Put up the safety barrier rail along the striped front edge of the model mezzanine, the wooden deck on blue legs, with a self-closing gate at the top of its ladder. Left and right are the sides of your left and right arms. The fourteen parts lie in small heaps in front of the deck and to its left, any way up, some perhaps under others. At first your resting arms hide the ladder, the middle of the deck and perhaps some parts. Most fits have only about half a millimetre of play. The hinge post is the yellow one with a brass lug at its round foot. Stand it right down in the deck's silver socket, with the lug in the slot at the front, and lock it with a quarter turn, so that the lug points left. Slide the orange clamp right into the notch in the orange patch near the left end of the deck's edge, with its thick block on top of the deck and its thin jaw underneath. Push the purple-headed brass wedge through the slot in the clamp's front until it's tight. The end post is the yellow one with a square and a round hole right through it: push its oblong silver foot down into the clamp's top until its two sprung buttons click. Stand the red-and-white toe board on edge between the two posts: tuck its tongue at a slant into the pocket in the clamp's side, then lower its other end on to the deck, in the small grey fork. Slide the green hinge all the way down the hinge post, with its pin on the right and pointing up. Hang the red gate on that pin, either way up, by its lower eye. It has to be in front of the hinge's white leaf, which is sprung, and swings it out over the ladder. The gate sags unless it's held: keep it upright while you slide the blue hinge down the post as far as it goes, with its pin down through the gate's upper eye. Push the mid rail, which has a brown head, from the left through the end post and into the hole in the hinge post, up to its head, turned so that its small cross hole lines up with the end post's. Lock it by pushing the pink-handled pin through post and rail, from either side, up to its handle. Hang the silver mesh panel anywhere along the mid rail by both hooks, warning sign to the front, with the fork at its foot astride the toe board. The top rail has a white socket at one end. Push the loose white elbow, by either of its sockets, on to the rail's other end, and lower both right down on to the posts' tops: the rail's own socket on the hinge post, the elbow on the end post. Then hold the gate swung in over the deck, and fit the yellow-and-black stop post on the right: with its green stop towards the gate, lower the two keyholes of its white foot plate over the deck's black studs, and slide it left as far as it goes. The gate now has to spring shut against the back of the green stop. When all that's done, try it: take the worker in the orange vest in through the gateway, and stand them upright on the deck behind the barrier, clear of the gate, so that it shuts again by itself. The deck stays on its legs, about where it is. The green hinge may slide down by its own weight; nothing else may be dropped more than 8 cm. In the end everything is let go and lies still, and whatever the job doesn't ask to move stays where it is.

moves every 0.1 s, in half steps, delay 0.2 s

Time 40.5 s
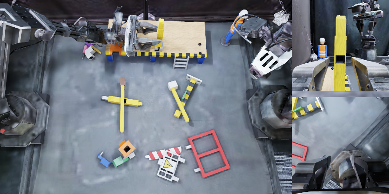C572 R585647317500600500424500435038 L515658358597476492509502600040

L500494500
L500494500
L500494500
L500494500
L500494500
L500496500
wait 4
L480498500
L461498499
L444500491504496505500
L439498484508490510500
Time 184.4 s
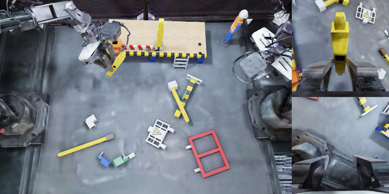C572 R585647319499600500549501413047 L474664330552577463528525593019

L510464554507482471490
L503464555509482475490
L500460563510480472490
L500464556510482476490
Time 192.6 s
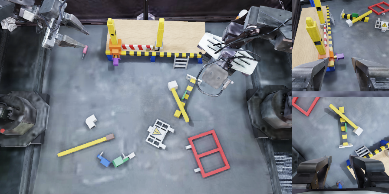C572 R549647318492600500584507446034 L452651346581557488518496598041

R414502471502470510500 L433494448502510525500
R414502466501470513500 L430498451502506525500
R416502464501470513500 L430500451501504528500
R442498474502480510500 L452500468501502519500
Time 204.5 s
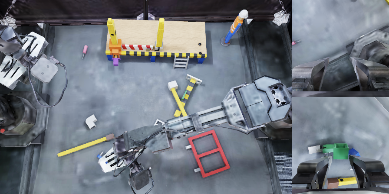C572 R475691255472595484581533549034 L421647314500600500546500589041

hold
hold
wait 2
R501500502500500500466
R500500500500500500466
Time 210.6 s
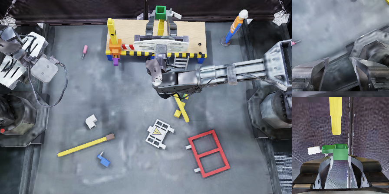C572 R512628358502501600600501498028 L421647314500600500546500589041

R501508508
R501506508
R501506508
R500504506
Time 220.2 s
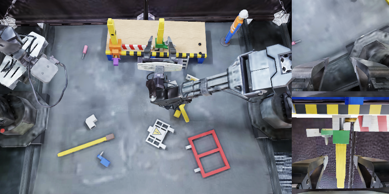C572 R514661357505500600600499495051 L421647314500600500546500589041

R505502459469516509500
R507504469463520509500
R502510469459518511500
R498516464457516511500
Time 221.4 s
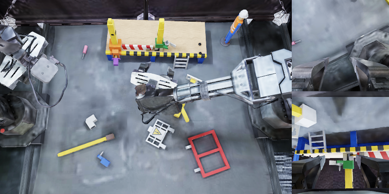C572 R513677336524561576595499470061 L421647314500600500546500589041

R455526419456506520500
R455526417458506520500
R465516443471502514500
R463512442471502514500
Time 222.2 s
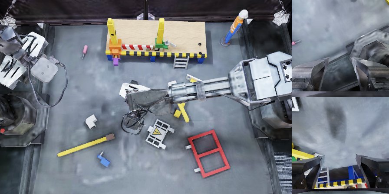C572 R503685314516590542592502461061 L421647314500600500546500589041

R460500441472502516500
R458498435472502516500
R454496426468502518500
R458494435472502516500
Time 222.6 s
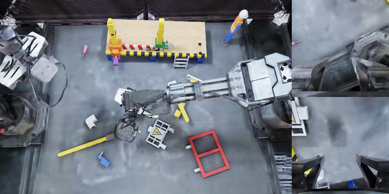C572 R498687305511596526591501458061 L421647314500600500546500589041

R456492432470500517500
R451490423466500518500
R455490432472500516500
R454488430470502517500
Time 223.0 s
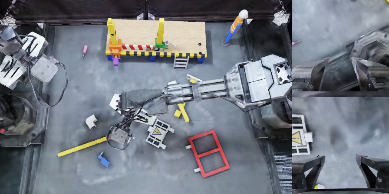C572 R492688295504599510590501456061 L421647314500600500546500589041

R449488424467502520500
R453486433471502519500
R451484429471502519500
R446482423468502522500
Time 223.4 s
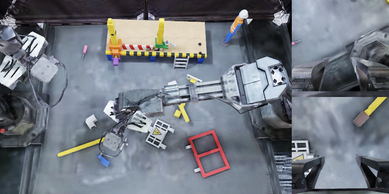C572 R486688285496600493589500454061 L421647314500600500546500589041

R453482435472502520500
R450480432470502521500
R445476430468506522500
R449476439474504520500
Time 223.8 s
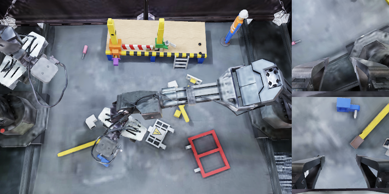C572 R480688275488597478588500452061 L421647314500600500546500589041

R453476444475504519500
R456476447476504516500
R458476450478506516500
R465476458480504515500
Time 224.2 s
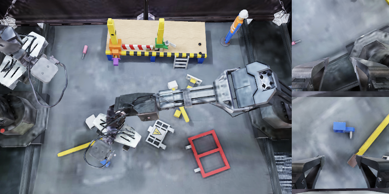C572 R473687267479591465586500449061 L421647314500600500546500589041

R472484464486502512500
R476490473491502510500
R478492474494500507500
R481490475494500507500
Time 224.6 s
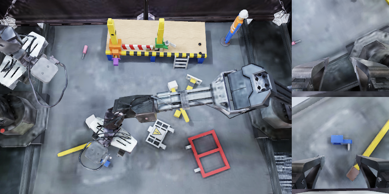C572 R469688262474587458585500447061 L421647314500600500546500589041

R481490475494500507500
R482490477497500508500
R484490478496500506500
R486484482496500506500
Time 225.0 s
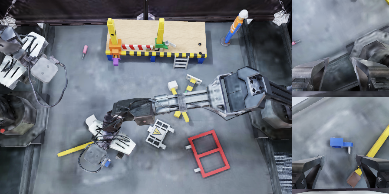C572 R468690260474587457585499447061 L421647314500600500546500589041

R486480486496500506500
R486478488496502506500
R488476488496502506500
R488476488496500506500
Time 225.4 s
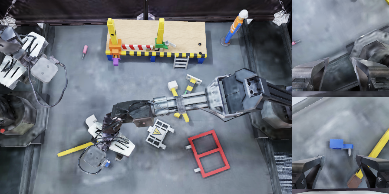C572 R467691259474587457585500447061 L421647314500600500546500589041

R488478488496500506500
R491480489496500506500
R495486493
R497486497
R498490501
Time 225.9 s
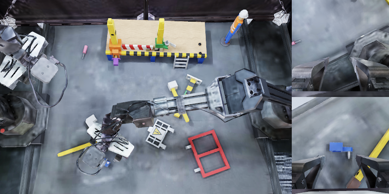C572 R466690258472585456585500447061 L421647314500600500546500589041

R498490501
R498490501
R498490501
R498492501
R499494503
hold
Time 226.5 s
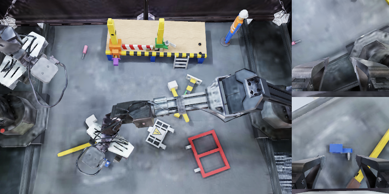C572 R466689257472585456585501447061 L421647314500600500546500589041

hold
hold
hold
hold
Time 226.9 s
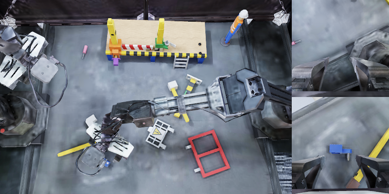C572 R466689257471585456585501447061 L421647314500600500546500589041

R499508498
R496512495499502498500
R493516494
R492522492
R497528493
R501536491500502494500
R498536490500502494500
R498540490500502494500
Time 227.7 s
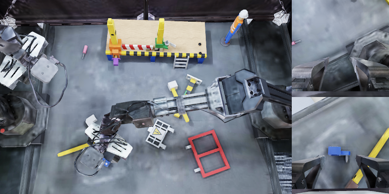C572 R465688257470584455585502447061 L421647314500600500546500589041

R498538490
R500538489
R498536490
R497538488
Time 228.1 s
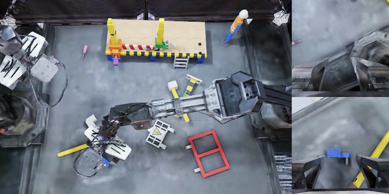C572 R464690256470584455584501446061 L421647314500600500546500589041

R499536492
R501532493
R502528495
R501524497
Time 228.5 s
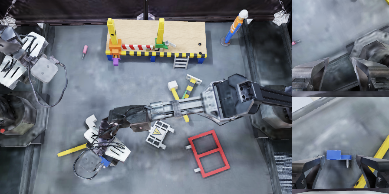C572 R463692255471584455584501446061 L421647314500600500546500589041

R502526499
R502524499
R502518499
R501510497
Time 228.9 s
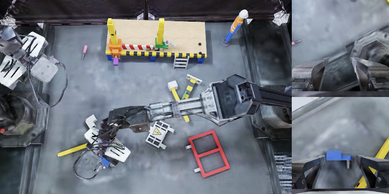C572 R463694254471585455584500446061 L421647314500600500546500589041

R501506497
hold
hold
hold
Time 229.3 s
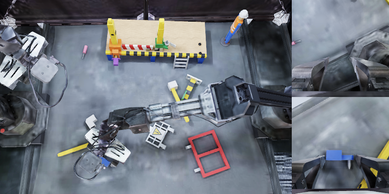C572 R463695254472585455584499446061 L421647314500600500546500589041

hold
R501500502500500500460
R501500502500500500460
R499500503500500500460
R501502502500500500460
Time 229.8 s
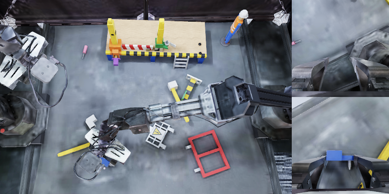C572 R463695254472585455584500446049 L421647314500600500546500589041

R501500502500500500460
R501500502500500500460
hold
hold
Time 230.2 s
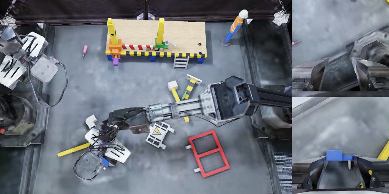C572 R463695254472585455584500446049 L421647314500600500546500589041

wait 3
R500474500 L526496500495488493500
R497446499501500502490 L555492501490476487500
R493426499 L577486503488466481500
R487410499499502509490 L587484505484462478500
R486422497498502510490 L559488506491474484500
R468432490492510518490 L558488508489474485500
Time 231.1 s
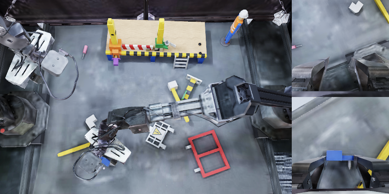C572 R464692254474586456584498446049 L430646313507600495533503594041

R451436481487518525490 L568484508487468484500
R437434479481526532490 L583482511483462481500
R436438477479528533490 L585480512482460482500
R437438483479532533490 L586480514482460482500
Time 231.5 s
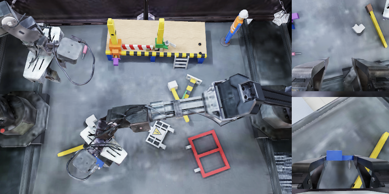C572 R459685253463581454580502440049 L441644314517598489516509598041

R437434489479534533490 L585480517480460482500
R442428496482534534490 L586480519480460482500
R445426503482534534490 L584478519480460482500
R451426512481536532490 L582478520478462483500
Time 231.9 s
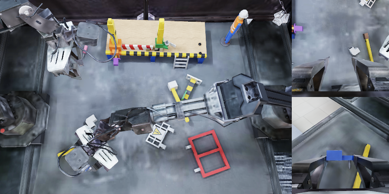C572 R448680251442568455566507425049 L456642315529594482493521598041

R456428518480536530490 L582478520478462483500
R460428528482538529490 L579480523476462484500
R466430532484538528490 L580478525476462484500
R470430538486540528490 L568496517484472487500
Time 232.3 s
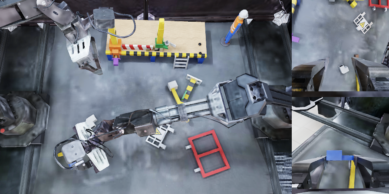C572 R440673254423552463547507412049 L470640317541588477473536590041

R476432542486540528490 L555514507492482490500
R483434548487540527490 L534508503497490493500
R489436552489540526490 L516500498
R496438558489542526490 L504494498
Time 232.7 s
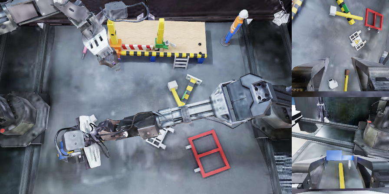C572 R435667262410539480524504403049 L481642320549584476462546580041

R502440562491542525490 L502494499
R509440563492542523490 L500494500
R515444567492542523490 L500494500
R525448570494542522490 L500494500
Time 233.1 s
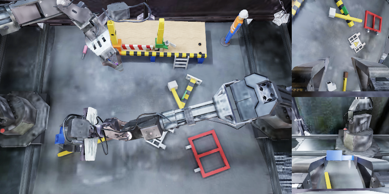C572 R435662274404527502498500400049 L482642320550583476461547580041

R531450569496544521490 L500494500
R538450571496544521490 L500496500
R545454568498544520490 L499496498
R531458539500528515490 L499496498
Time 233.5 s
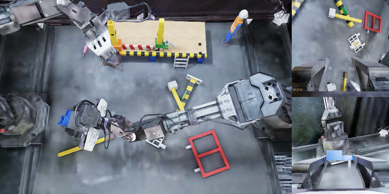C572 R439659287405518527471494404049 L482642319550583476461547580041

R536460539502526514490 L497498499
R543462545500530515490 L497496499
R537462537501526513490
R542464539503528512490
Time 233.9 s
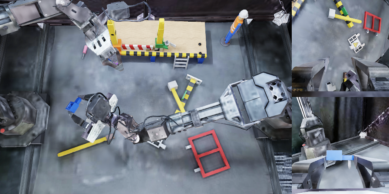C572 R446657297412512546453491412049 L482641320551583476462547580041

R552466541504530514490
R546468533503526512490
R551468533503528512490
R558466536505530511490
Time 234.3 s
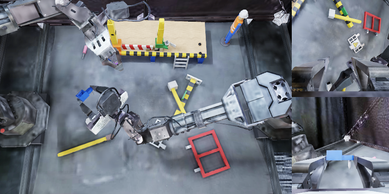C572 R454655305422508562437489423049 L482641319551583476462547580041

R552468530505526511490
R557468528506528510490
R564468530506530510490
R560468525506526510490
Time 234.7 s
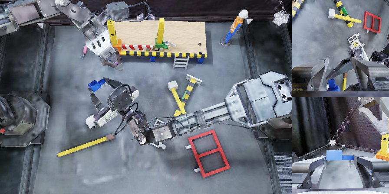C572 R463654312434504575425488435049 L482641319551583476462547580041

R556470520508524510490
R554472516508522508490
R548474512508520508490
R540474507506516508490
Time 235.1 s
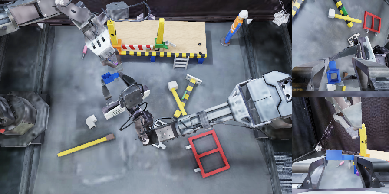C572 R474652318449499586415487449049 L482641319551583476462547580041

R532476504505512507490
R527478502504510505490
R520478500504508505490
R517480499506506504490
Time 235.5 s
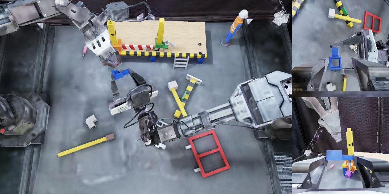C572 R482651321458497591410487458049 L482641319551583476462547580041

R514478498506504504490
R514478498504504505490
R514480498504504505490
R512480497504502505490
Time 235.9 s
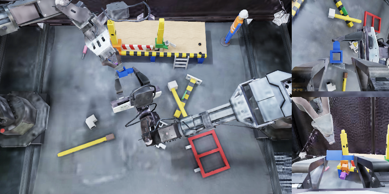C572 R485650322463495593408487463049 L482641319551583476462547580041

R505482496
R500480494502498506490
R497482493502498506490
R497484493
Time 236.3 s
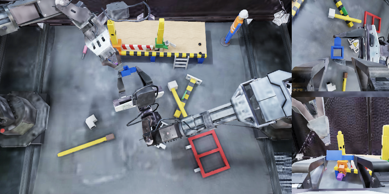C572 R487650322466494594407487465049 L482641319551583476462547580041

R498484494
R498488496
R499496498
hold
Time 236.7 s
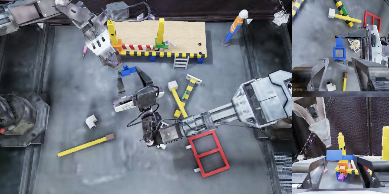C572 R487648321465493594408486465049 L482641319551583476462547580041

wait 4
L504506498
L506512500
L508516499497500499500
L507518497
L509522496
